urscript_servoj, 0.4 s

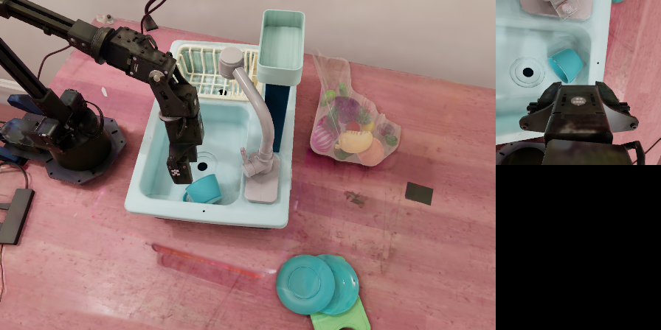R joints -2 -13 31 -19 63 -7, 254 -54 158, 16 -29 -94, 18 -93 32, 46. Camera 419 -315 663, -12 48 -87, 97 24 0
servoj([-0.0360, -0.2273, 0.5430, -0.3287, 1.0959, -0.1161])
rq_move(32)

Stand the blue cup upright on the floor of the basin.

servoj([-0.0084, -0.2175, 0.5796, -0.3335, 1.0894, 0.1933])
rq_move(92)
